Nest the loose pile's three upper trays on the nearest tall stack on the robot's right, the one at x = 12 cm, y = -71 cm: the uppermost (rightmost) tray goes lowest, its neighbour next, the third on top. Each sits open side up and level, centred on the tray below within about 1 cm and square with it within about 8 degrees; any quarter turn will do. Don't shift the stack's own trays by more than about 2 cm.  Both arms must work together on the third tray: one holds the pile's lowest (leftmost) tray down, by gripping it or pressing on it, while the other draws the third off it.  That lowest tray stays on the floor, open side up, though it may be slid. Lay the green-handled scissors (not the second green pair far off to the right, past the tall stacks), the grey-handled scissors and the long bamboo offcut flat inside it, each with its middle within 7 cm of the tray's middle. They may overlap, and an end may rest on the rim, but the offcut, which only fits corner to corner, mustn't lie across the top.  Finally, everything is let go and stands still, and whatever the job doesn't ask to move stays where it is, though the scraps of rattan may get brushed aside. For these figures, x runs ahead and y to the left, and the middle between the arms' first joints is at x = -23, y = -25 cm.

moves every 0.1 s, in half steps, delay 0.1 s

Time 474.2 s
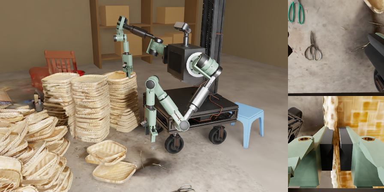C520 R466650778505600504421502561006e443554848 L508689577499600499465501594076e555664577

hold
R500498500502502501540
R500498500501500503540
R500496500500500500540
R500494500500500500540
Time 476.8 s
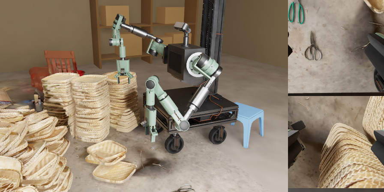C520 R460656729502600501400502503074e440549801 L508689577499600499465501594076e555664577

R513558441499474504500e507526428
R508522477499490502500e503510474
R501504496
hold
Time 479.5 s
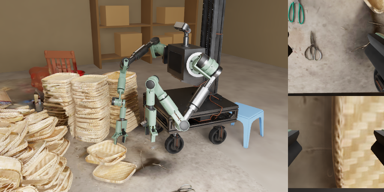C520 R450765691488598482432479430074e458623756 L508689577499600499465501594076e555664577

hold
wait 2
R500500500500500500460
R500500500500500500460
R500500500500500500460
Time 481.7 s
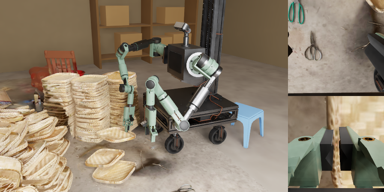C520 R468733698489598483431481430006e452589753 L508689577499600499465501594076e555664577

R536398528505496498494
R536396530e493414525
R533396531503498497494e493416531
R531398533
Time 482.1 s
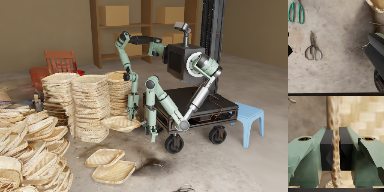C520 R476711705492599487433485427006e451570757 L508689577499600499465501594076e555664577

R530398535503498497494
R529396536504498495494
R530396539503498497494
R528398538503498497494
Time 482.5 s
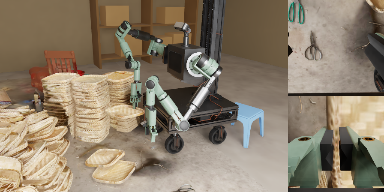C520 R483689713495599489434489426006e452552766 L508689577499600499465501594076e555664577

R528398538503498497494
R528398540503498497494
R528398538
R528400538501500498494
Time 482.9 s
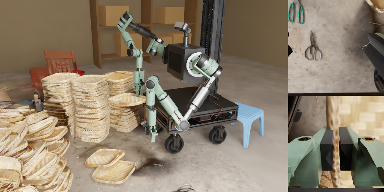C520 R490667722497600492434492425006e454537778 L508689577499600499465501594076e555664577

R530400541503498497494
R530402541
R532404542
R532404542501498498494
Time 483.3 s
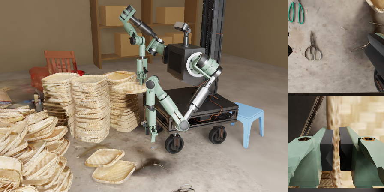C520 R496648730499600494435494424006e457526789 L508689577499600499465501594076e555664577

R528418534
R524434526e528464545
R512466515e519476524
R501492503
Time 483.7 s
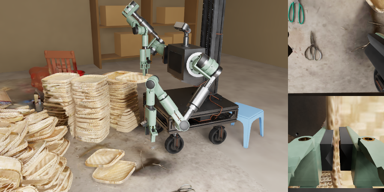C520 R502632736500600494435495424006e462518800 L508689577499600499465501594076e555664577

hold
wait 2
R486498508501502503494e503496510
R449488524501502509494e504490540
R405476550501504513494e505488583
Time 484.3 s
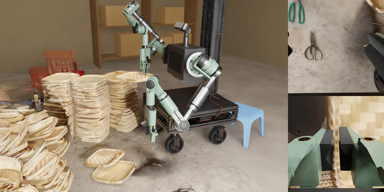C520 R499631738498600494435495424006e463517804 L508689577499600499465501594076e555664577

R372464581502508518494e509490621
R359458610504508518494e515498649
R363462639505508515494e523512668
R382472663506510507494e531532682
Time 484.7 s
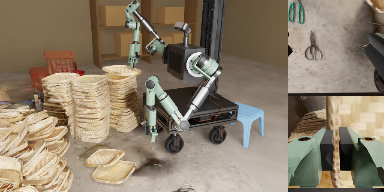C520 R471624758486599498434489426006e466516830 L508689577499600499465501594076e555664577

R409490675506508500494e535554682
R442510673505506493494e537576671
R475532659503502486494e535594654
R502548637501496481494e532604631
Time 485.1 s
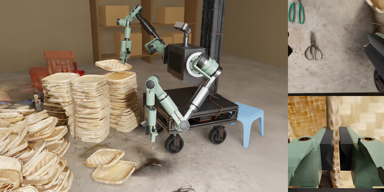C520 R454625799489599504432495427006e473531869 L508689577499600499465501594076e555664577

R519554609498492478494e527604606
R526554580497492480494e520594578
R525544552497492484494e513574552
R517526528497496490494e509544529
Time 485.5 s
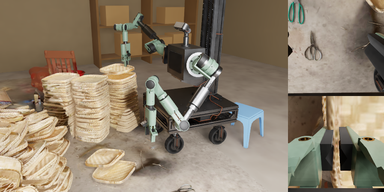C520 R459636818504600503437505423006e478548888 L508689577499600499465501594076e555664577

R507510509e505516510
hold
hold
hold
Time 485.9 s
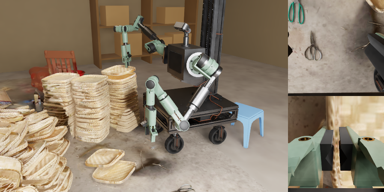C520 R460637820506600502437505423006e479553891 L508689577499600499465501594076e555664577

hold
R499516502e498502499
R499546502502498501494e496506500
R501550503e496508500
R503526503e499506502
R501506503
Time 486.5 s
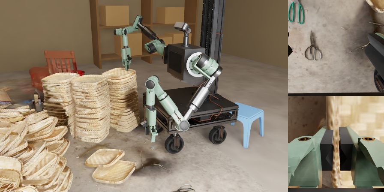C520 R460644820505600503438505422006e478553890 L508689577499600499465501594076e555664577

hold
hold
hold
R500498500500500500540
R500498500500500500540
